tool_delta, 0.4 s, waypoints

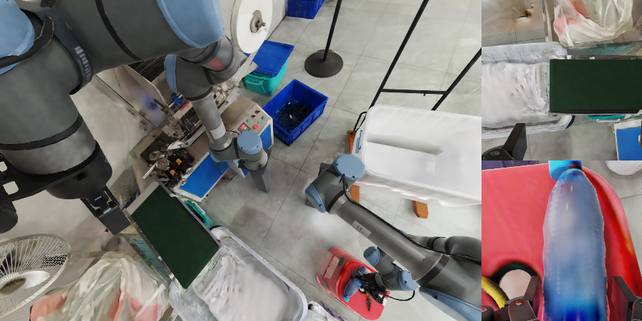R 423 1297 -261, -37 90 -23, -69 -11 71, 58. L -318 298 37, -37 87 -32, -75 -7 66, 87. Camera 1658, -18 91 38, 98 19 0

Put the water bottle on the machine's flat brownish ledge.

R502500479500500500450 L500500500
